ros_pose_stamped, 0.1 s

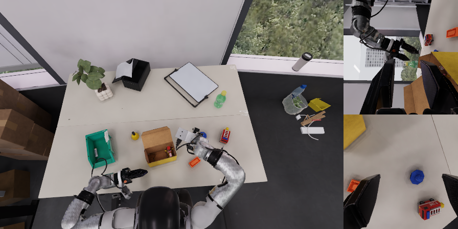R 341 -135 161, 42 9 -90, 84 -41 36, 74. L 173 85 203, 24 -97 0, -2 -1 -100, 30. Camera 69 -32 1002, 43 -1 -90, -2 -100 0
right_pose: {position: {x: 0.3411, y: -0.1351, z: 0.1607}, orientation: {x: 0.814, y: 0.537, z: 0.206, w: 0.082}}
right_gripper: {position: 0.0744}
left_pose: {position: {x: 0.1731, y: 0.0845, z: 0.2029}, orientation: {x: -0.095, y: 0.700, z: -0.703, w: 0.078}}
left_gripper: {position: 0.0303}

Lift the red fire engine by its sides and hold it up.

right_pose: {position: {x: 0.3468, y: -0.1552, z: 0.1465}, orientation: {x: 0.842, y: 0.464, z: 0.256, w: 0.097}}
right_gripper: {position: 0.0752}
left_pose: {position: {x: 0.1730, y: 0.0846, z: 0.2028}, orientation: {x: -0.096, y: 0.700, z: -0.703, w: 0.078}}
left_gripper: {position: 0.0298}
